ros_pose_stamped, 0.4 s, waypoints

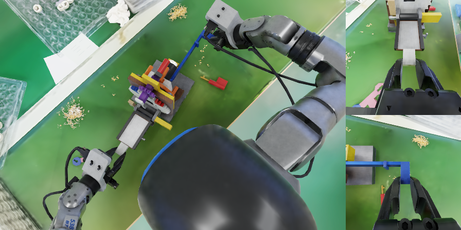R 256 -293 113, 57 13 -81, 23 -97 1, 16. L 213 91 65, 16 -81 -57, -97 -24 7, 22. Camera 91 14 765, 14 -13 -98, -69 -72 0
right_pose: {position: {x: 0.2558, y: -0.2929, z: 0.1127}, orientation: {x: -0.945, y: -0.111, z: -0.307, w: 0.030}}
right_gripper: {position: 0.0159}
left_pose: {position: {x: 0.2125, y: 0.0911, z: 0.0648}, orientation: {x: 0.708, y: -0.533, z: 0.346, w: 0.308}}
left_gripper: {position: 0.0216}

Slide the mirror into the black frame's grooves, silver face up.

right_pose: {position: {x: 0.2578, y: -0.2915, z: 0.1146}, orientation: {x: -0.938, y: -0.124, z: -0.321, w: 0.039}}
right_gripper: {position: 0.0000}
left_pose: {position: {x: 0.2137, y: 0.0874, z: 0.0667}, orientation: {x: 0.704, y: -0.534, z: 0.350, w: 0.310}}
left_gripper: {position: 0.0000}
